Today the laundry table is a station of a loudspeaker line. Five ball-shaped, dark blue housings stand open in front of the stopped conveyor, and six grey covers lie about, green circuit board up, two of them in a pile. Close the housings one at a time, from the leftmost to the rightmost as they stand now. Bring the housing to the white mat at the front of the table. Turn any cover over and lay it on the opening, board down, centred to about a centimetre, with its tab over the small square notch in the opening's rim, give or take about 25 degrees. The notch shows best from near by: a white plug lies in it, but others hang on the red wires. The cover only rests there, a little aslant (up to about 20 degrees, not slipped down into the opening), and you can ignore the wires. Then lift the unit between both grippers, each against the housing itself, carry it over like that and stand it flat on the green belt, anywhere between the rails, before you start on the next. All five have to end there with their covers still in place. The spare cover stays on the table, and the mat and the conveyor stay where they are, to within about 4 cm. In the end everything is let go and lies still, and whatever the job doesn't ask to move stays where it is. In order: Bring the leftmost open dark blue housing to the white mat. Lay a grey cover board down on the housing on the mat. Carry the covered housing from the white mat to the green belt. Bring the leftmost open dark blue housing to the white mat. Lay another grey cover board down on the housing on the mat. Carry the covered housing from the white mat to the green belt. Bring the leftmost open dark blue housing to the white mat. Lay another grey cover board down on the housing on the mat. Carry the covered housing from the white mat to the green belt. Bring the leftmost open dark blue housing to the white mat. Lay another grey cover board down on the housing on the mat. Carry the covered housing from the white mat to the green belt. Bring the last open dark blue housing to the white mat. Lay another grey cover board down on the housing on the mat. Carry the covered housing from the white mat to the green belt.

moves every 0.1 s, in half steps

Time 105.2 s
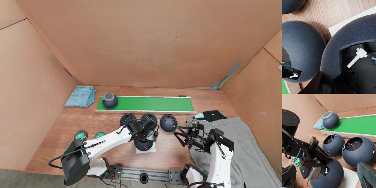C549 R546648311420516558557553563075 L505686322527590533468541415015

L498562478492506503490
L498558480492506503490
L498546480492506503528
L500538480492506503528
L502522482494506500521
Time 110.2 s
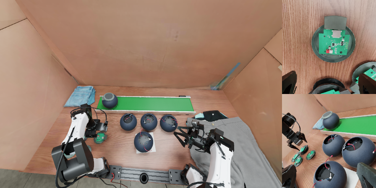C549 R546648311420516558557553563075 L417689323497600500503500400074

L509516489495504492500
L511514489496502494500
L511512489496502494500
L509510491
L507508493
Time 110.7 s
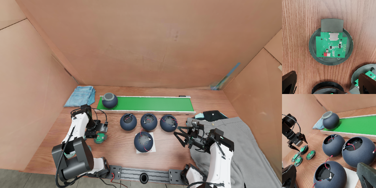C549 R546648311420516558557553563075 L418690322500600498501498400074

L504504496
hold
hold
hold
L500516500
L500532498
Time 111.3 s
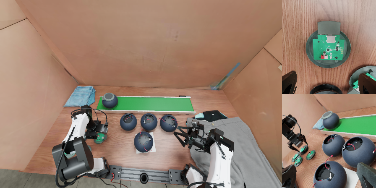C549 R546648311420516558557553563075 L418691321501600497501497400074

L498558498
L496574502
L496556498
L496544496
L492536505
